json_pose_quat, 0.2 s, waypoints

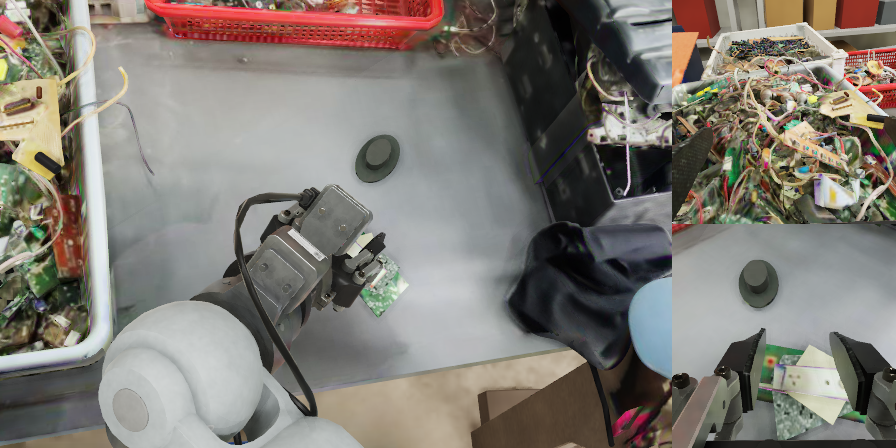R 604 -149 37, 57 -53 -63, -68 -73 0, 44. L 541 212 200, 96 -13 -24, -13 -99 2, 100. Camera 302 -3 772, 38 -16 -91, -7 -99 14
{"right": {"position": [0.604, -0.149, 0.037], "rotation": [0.156, 0.841, -0.330, 0.400], "gripper": 0.044}, "left": {"position": [0.541, 0.212, 0.200], "rotation": [0.050, 0.787, -0.044, 0.613], "gripper": 0.100}}

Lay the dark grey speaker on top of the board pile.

{"right": {"position": [0.646, -0.162, 0.042], "rotation": [0.149, 0.842, -0.302, 0.422], "gripper": 0.036}}
